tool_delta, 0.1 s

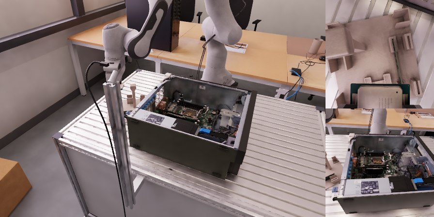R -221 534 938, -2 100 0, -8 0 -100, 38. Camera 702, 0 59 81, 100 0 0

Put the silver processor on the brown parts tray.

R490500492500502488496
